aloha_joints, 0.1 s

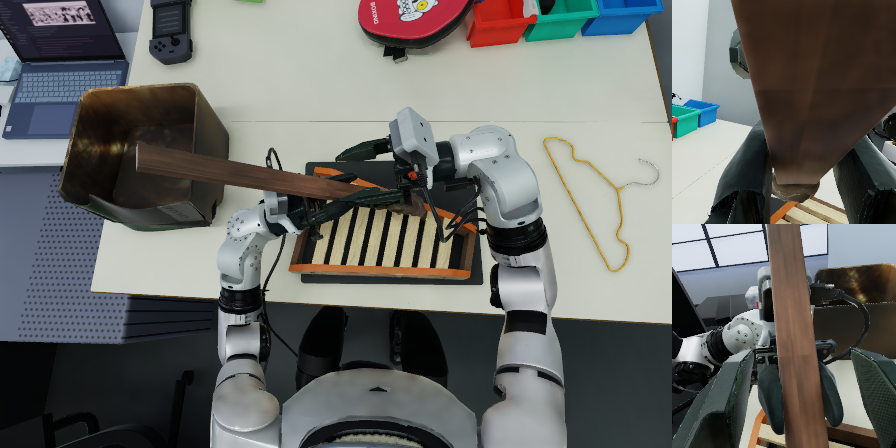R joints -61 -25 12 13 36 46 74, 307 36 277, -12 99 -11, 99 11 -12, 55. L joints -24 23 1 -8 -43 27 -59, 306 31 238, 28 -91 29, -96 -25 16, 28. Camera 141 10 701, 24 9 -97, 2 -100 -9
[-0.414, 0.397, 0.014, -0.132, -0.751, 0.471, -1.023, 0.34, -1.070, -0.443, 0.214, 0.235, 0.622, 0.808, 1.294, 0.68]

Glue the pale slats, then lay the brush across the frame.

[-0.310, 0.570, 0.245, -0.246, -0.888, 0.654, -0.912, 0.00, -0.843, -0.611, 0.059, -0.068, 0.706, 1.018, 1.148, 0.69]
